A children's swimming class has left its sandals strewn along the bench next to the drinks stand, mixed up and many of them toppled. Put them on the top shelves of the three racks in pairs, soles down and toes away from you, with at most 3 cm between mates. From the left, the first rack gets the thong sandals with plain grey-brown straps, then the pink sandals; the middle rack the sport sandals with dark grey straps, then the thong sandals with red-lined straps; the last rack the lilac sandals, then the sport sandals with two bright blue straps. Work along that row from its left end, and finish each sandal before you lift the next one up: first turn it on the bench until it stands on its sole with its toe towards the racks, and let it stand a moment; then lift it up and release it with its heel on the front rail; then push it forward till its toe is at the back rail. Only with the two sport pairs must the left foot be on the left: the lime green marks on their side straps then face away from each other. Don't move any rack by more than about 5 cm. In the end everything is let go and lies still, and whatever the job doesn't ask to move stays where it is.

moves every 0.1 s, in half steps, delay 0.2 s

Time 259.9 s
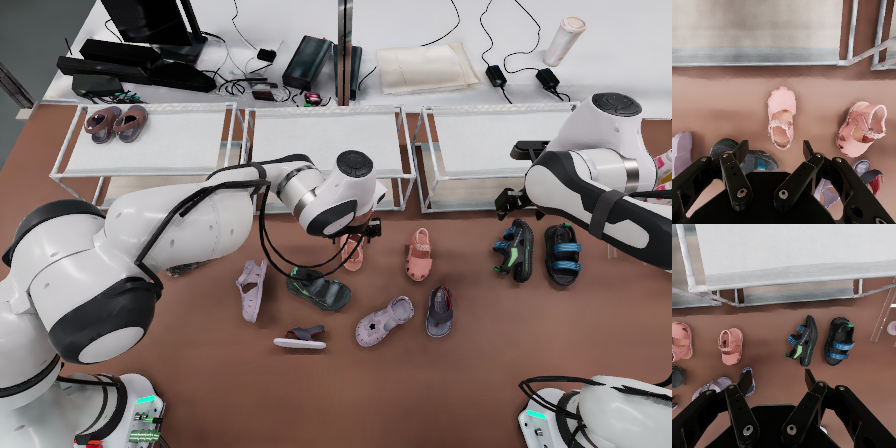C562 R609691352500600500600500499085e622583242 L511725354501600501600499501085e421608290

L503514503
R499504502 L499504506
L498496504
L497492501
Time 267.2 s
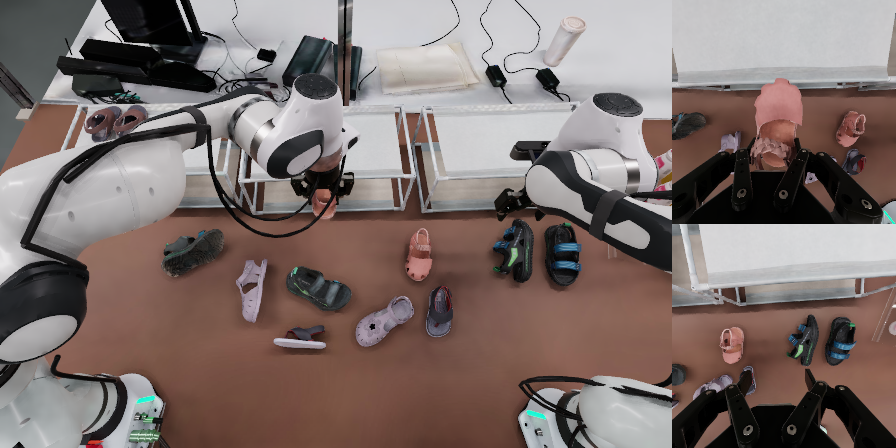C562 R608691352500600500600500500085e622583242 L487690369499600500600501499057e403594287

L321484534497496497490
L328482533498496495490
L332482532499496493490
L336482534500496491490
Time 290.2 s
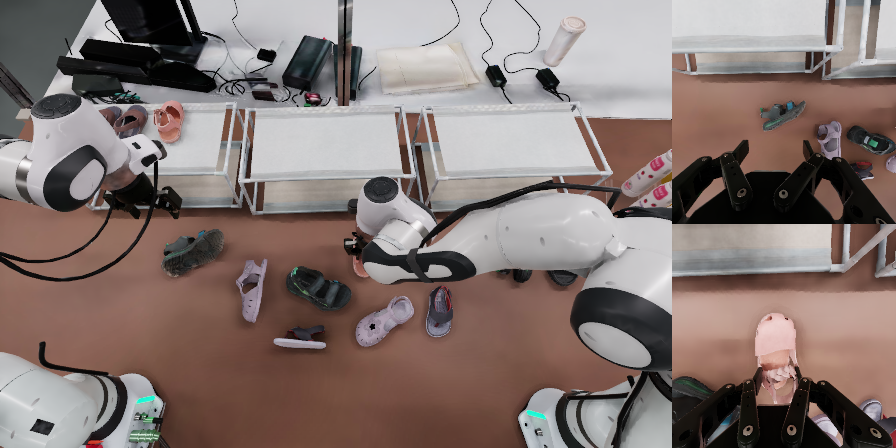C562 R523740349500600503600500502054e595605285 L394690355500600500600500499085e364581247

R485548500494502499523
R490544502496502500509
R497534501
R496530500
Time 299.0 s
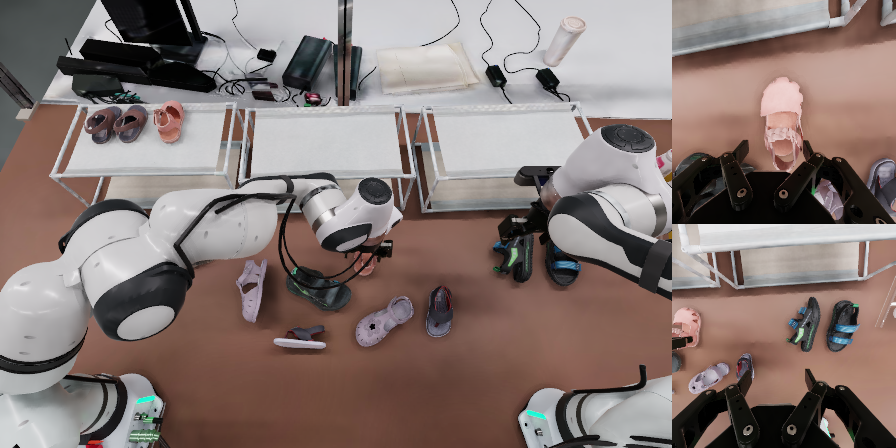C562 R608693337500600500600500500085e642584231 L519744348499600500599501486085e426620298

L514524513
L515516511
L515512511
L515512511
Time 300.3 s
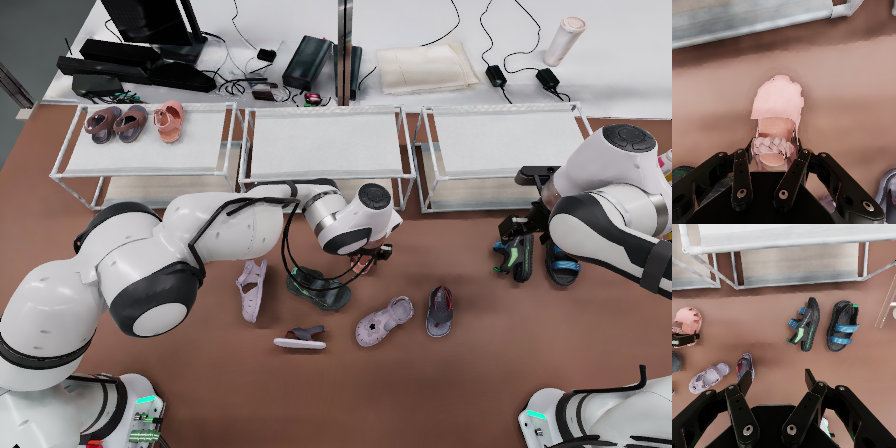C562 R608692337500600500600500500085e642584231 L521748350500600500599500485060e428624300

hold
hold
L499502497
L499502497
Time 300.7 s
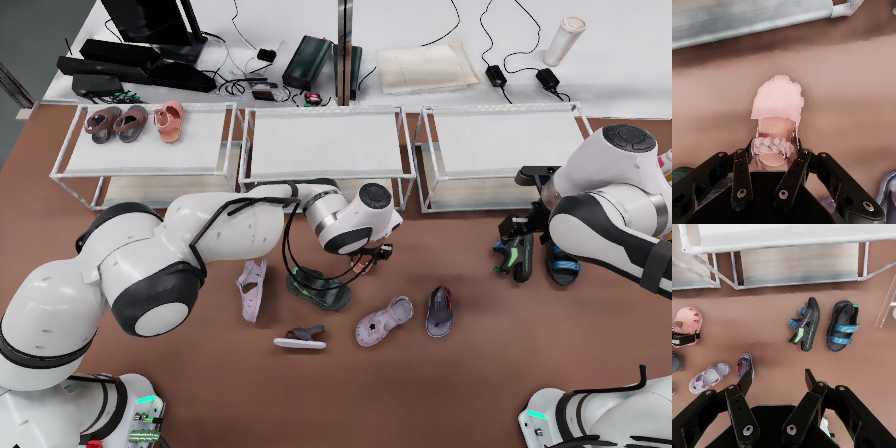C562 R608692337500600500600500500085e642584231 L521748350500600500599500485060e428625300

L499496497
L499490497
L488470497
L480452495
L440426493
L400402488497496501490
L354382479497494503490
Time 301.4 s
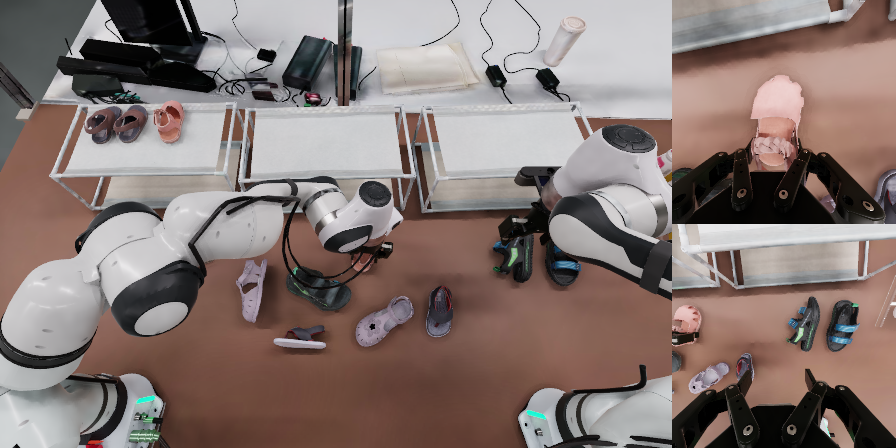C562 R608693337500600500600500500085e642584231 L521746352501600501599499484060e425622300

L321372470495492502490
L303370460495492502490
L297374453495492502490
L299380450496492500490
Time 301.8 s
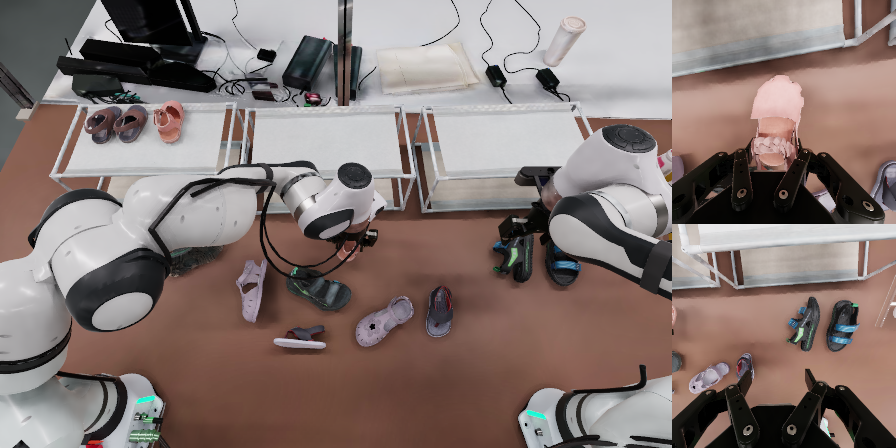C562 R608692337500600500600500500085e642584231 L504732355500600500599500487060e415609297

L303384447496492500490
L304388448496490500490
L304390448496490500490
L306390448496490500490
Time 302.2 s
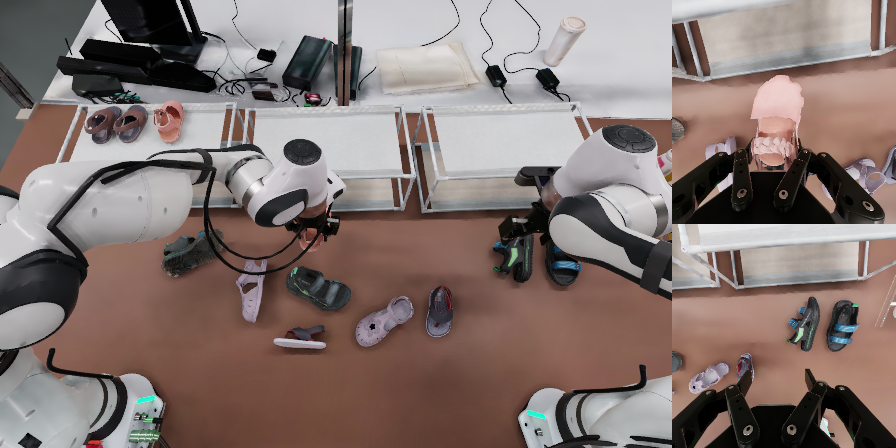C562 R608692337500600500600500500085e642584231 L479716355499600499599500489060e399593287

L308390449496490498490
L311392453496490498490
L313394452496490498490
L323402460496490498490
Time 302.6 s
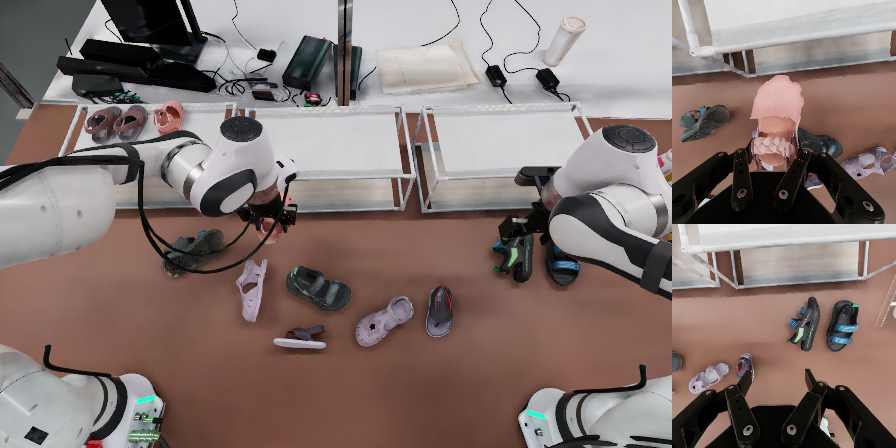C562 R608692337500600500600500500085e642584231 L454700355498600498600501492060e385584272

L333410467497490497490
L354432494496490494490
L371454519496490494490
L397486559495492496490
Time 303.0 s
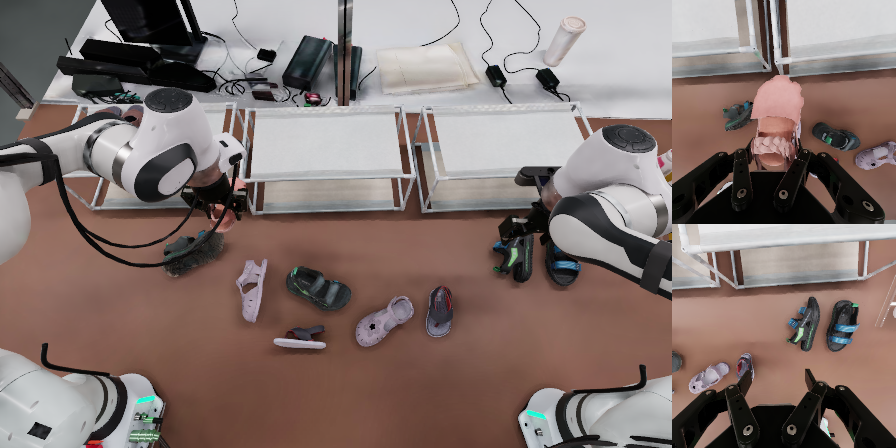C562 R608692337500600500600500500085e642584231 L429686356497600498600502495060e376581260

L417510592495494498490
L436524625495494498490
L446536651494496499490
L451544669496496500490
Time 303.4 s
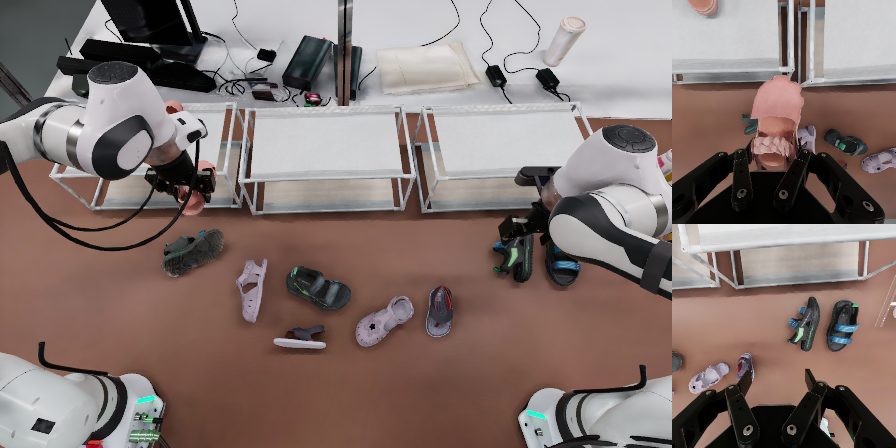C562 R608692337500600500600500500085e642584231 L414684368500600498600500498060e374581263

L454548677
L459542659
L466532640
L477518599
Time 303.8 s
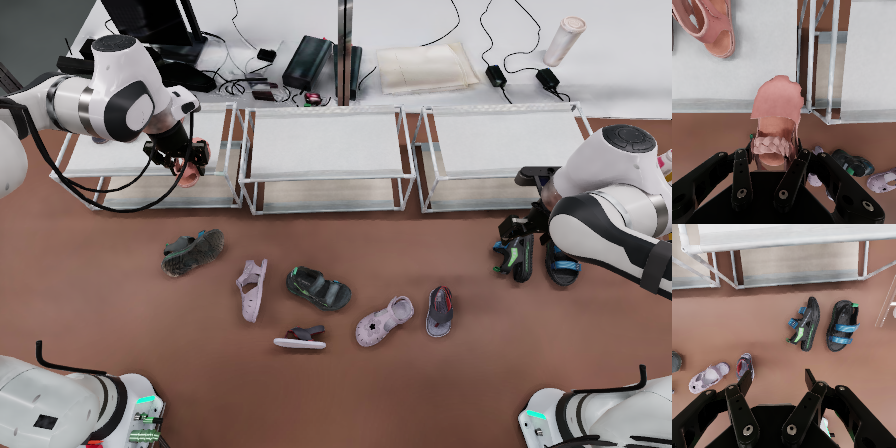C562 R608692337500600500600500500085e642584231 L406691393500600496600500500060e378586283

L484504565
L492492527
L498484504495496498490
L500480489495496498490
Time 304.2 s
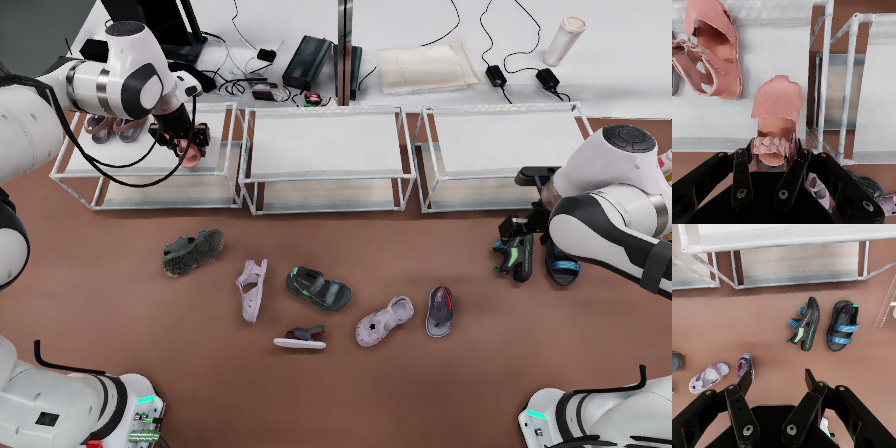C562 R608692337500600500600500500085e642584231 L402696408499600497600501499060e381592296

L500482485
L498484484
L498488484
L500490485
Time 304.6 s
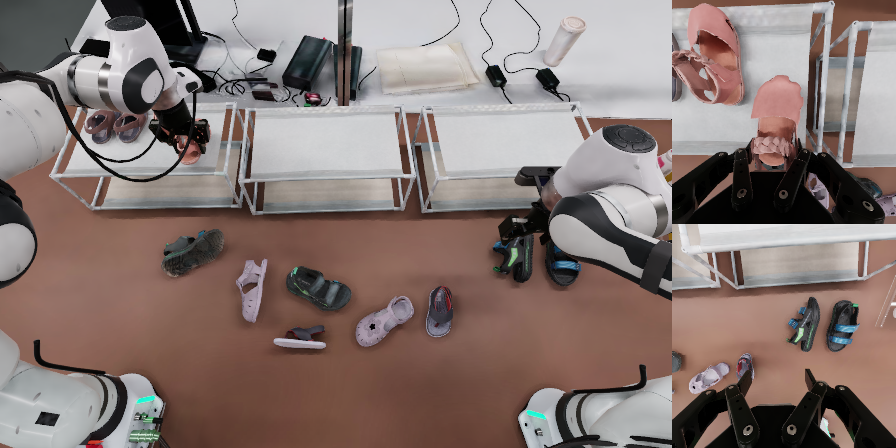C562 R608692337500600500600500500085e642584231 L402695409499600496600501499060e381593298

L501490487
L505492489
L504492491
L503494493
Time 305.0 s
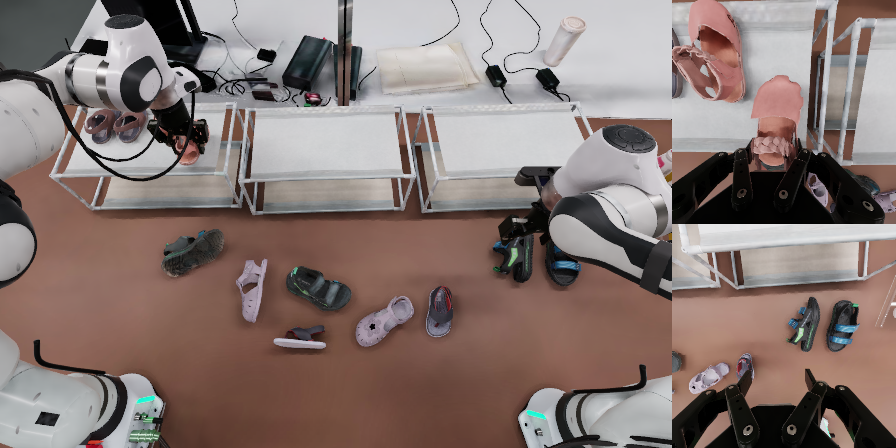C562 R608693337500600500600500500085e642584231 L402694408499600495600501501060e381593298

L501498494
L500502496
L500504496
L500504496
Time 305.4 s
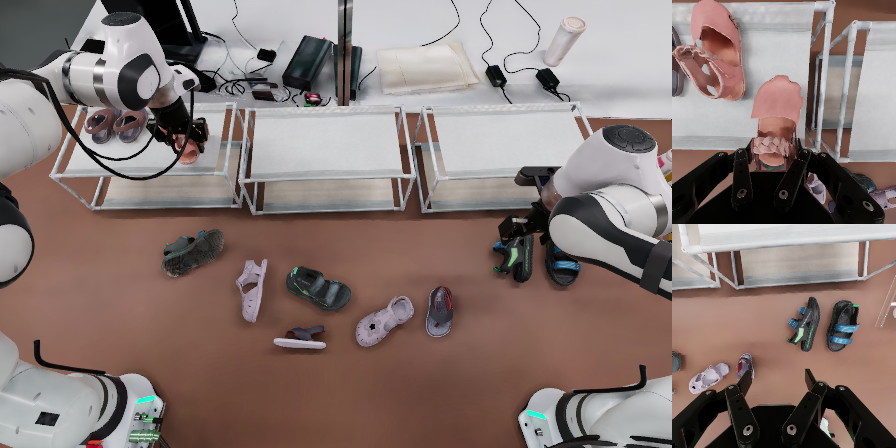C562 R608692337500600500600500500085e642584231 L402693408500600495600500501060e381593297

L500504496
L499502497
hold
hold
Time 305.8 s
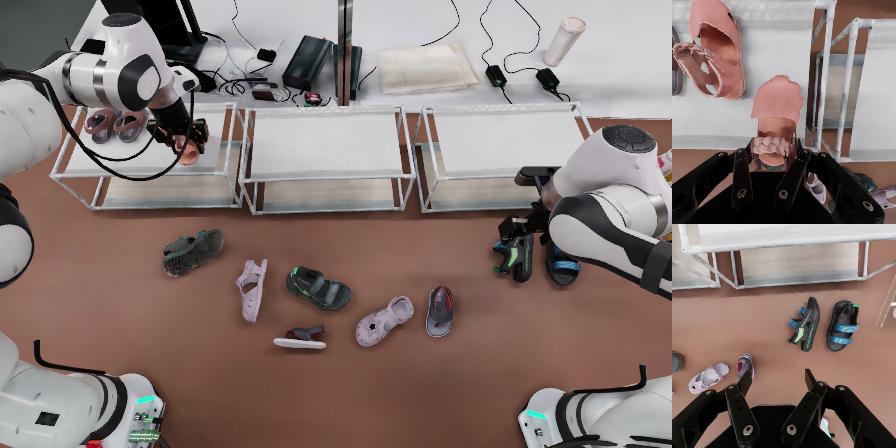C562 R608692337500600500600500500085e642584231 L402693407500600494600500501060e381593297

hold
hold
hold
hold
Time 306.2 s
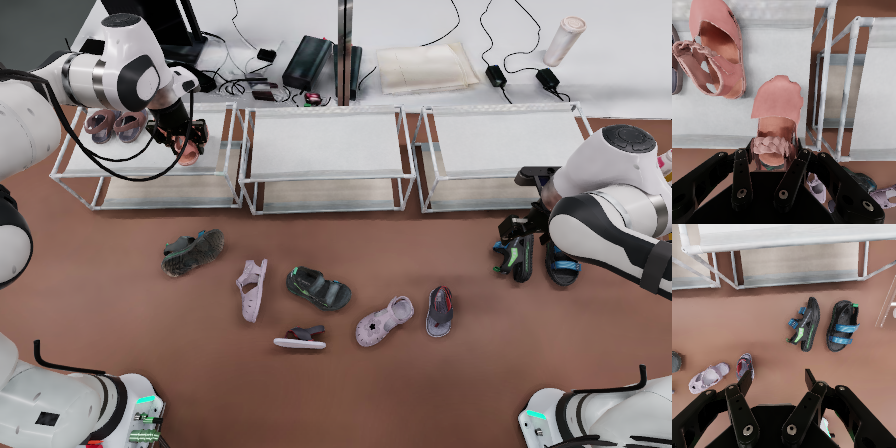C562 R608692337500600500600500500085e642584231 L402693407500600494600500501060e381592297

hold
L497506501
L494508499
L485516495502496501490
L477524492
L479526493502496501490
L484528493
L491520496
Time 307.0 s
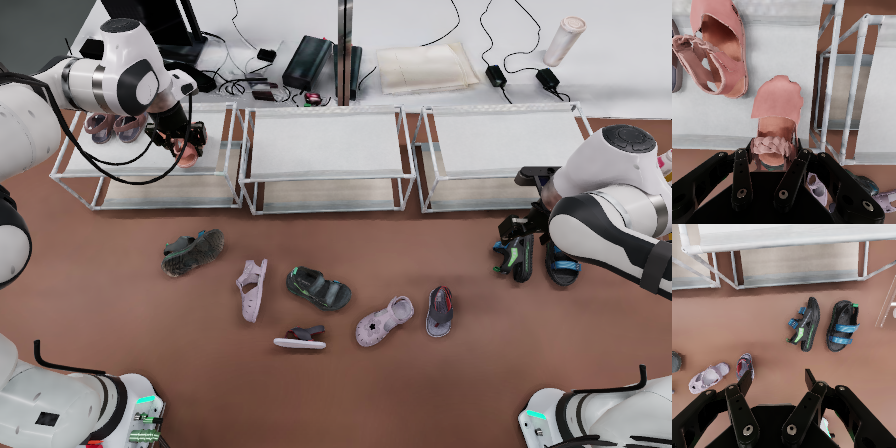C562 R608692337500600500600500500085e642584231 L400696406500600495600500503060e380592296

L496514498
L497506501
hold
L498500504500498500525
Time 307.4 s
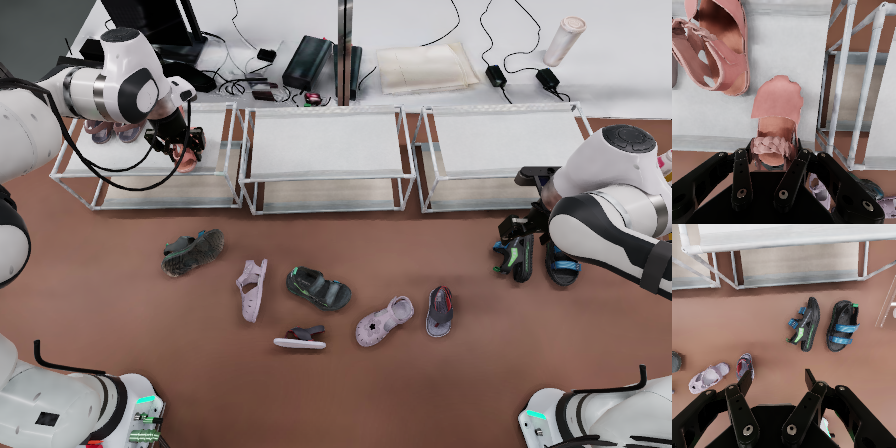C562 R608692337500600500600500500085e642584231 L399699405500600495600501504060e380592296

L498500504500498500525
L498500504500500500525
L498500504500500500519
L499500502500500500506
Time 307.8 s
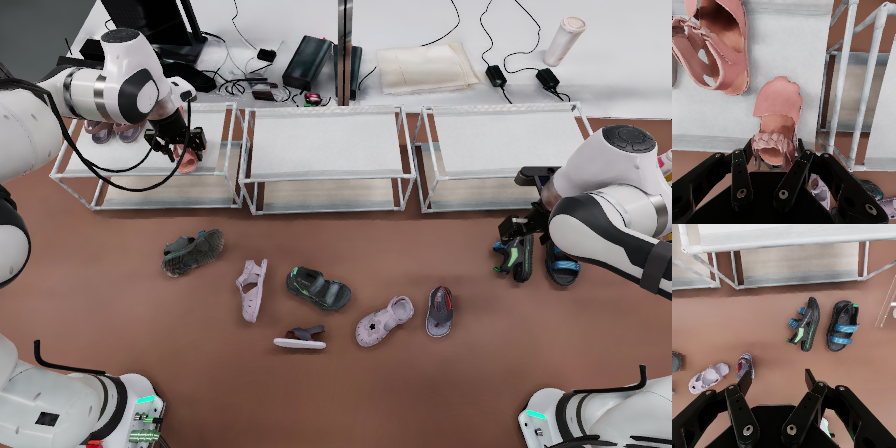C562 R608692337500600500600500500085e642584231 L399699405500600495600501504078e380592296

hold
hold
hold
hold
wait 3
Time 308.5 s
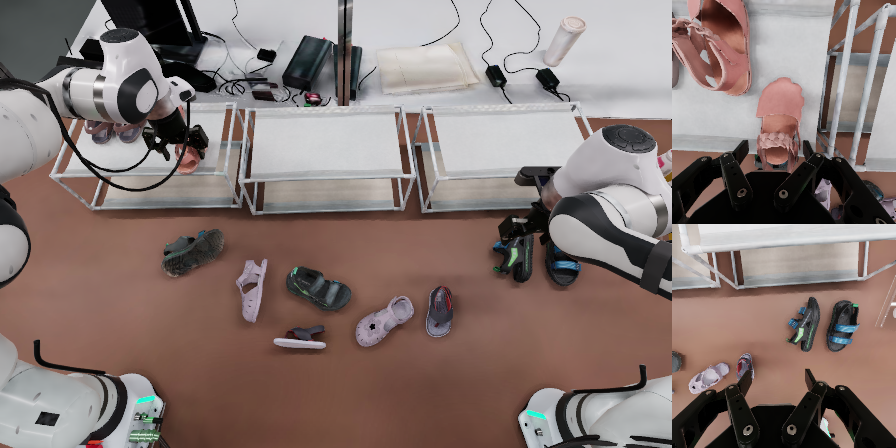C562 R608692337500600500600500500085e642584231 L399699405500600495600501504085e380592296

L501498487504502500500
L501496474511504500500
L499492438522506501500
L496486402530510502500
L495484395531510503500
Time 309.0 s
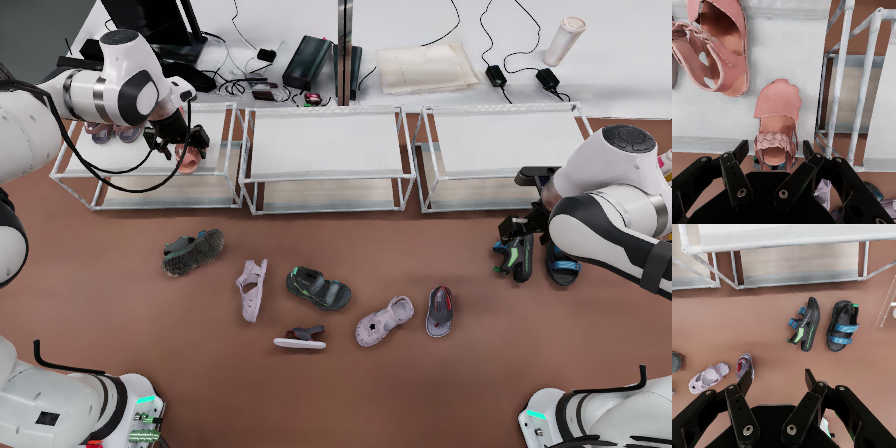C562 R608692337500600500600500500085e642584231 L400699405501600500600499504085e379590292

L496482397532510501500
L497486424528510501490
L500494452525508502490
L501500472521506503474
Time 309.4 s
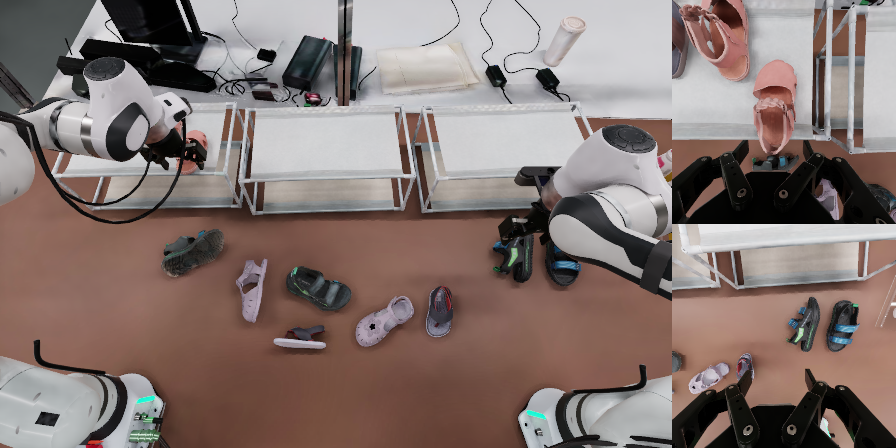C562 R608692337500600500600500500085e642584231 L400697394502599516600499499084e376584279

L505502485516506503484
L505504489514506502468
L505502494512504503483
L503500503510504502475
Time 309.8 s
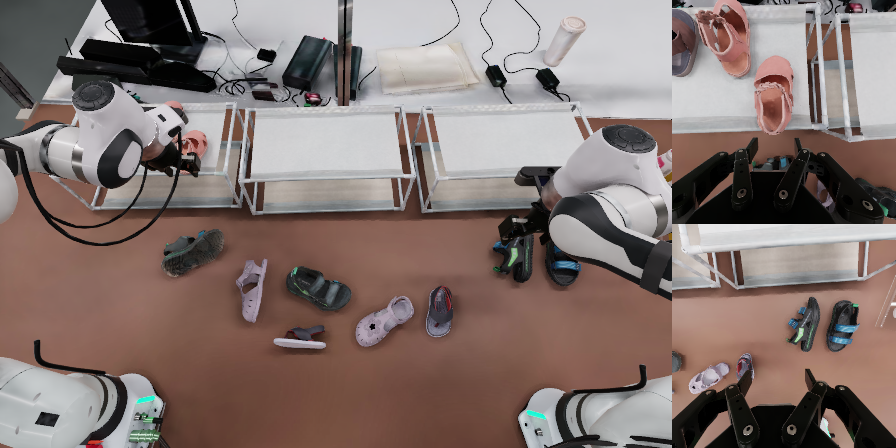C562 R608692337500600500600500500085e642584231 L400697392502597525600499496059e374582271

L503496512510504502486
L502496536507502503491
L500500555
L497508580
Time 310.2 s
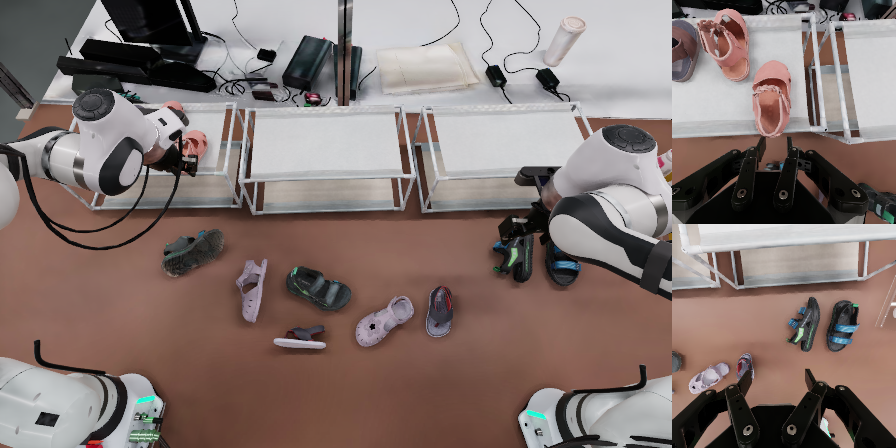C562 R608692337500600500600500500085e642584231 L401696394503595530600499495034e375582272

L495514605
L492522621
L490526629
L491524628497504503500
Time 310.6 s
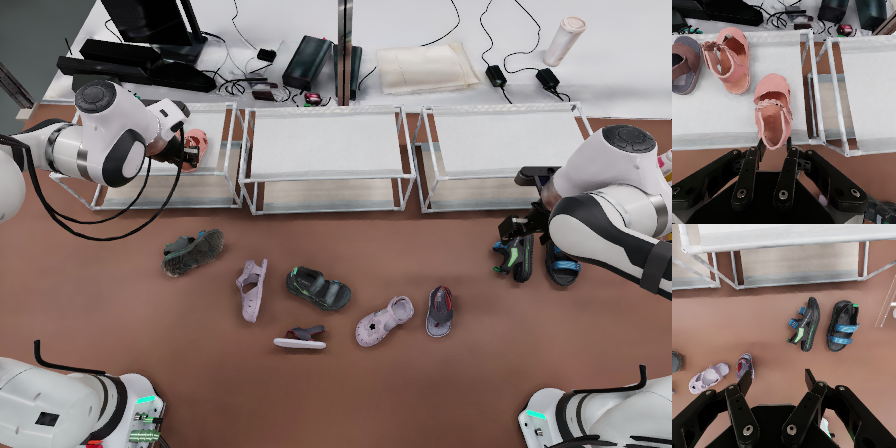C562 R608692337500600500600500500085e642584231 L401695403502595532600499496033e376584277

L491520623495504502500
L495516605495504502500
L495512590495504502500
L499510565495504502500
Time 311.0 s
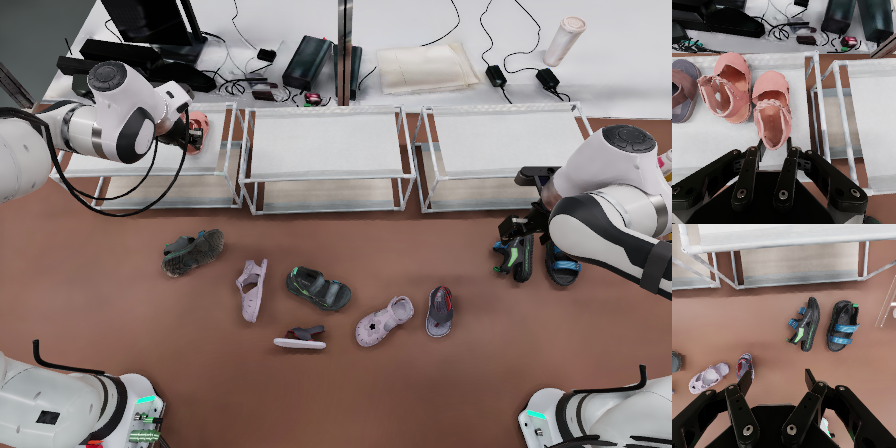C562 R608692337500600500600500500085e642584231 L400697419502594533600499496033e378588289

L499510546495504502500
L499510528495504502500
L498508519495504502500
L497508512495504502500
